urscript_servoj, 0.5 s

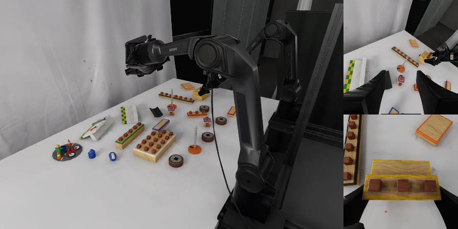R joints -5 110 -47 -13 -9 9, 433 -335 51, 68 -3 -73, -4 -100 1, 95. L joints -1 110 -90 -71 57 71, 470 98 275, 42 -80 -42, -76 -57 32, 48. Camera -47 715 497, 50 -73 -47, -83 -56 0
servoj([-0.0884, 1.9174, -0.8239, -0.2189, -0.1584, 0.1552]) # right
rq_move(11) # right
servoj([-0.0196, 1.9245, -1.5639, -1.2386, 0.9997, 1.2418]) # left
rq_move(131) # left

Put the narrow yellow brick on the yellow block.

servoj([-0.0862, 1.9372, -0.7926, -0.2390, -0.1052, 0.1819]) # right
rq_move(117) # right
rq_move(129) # left
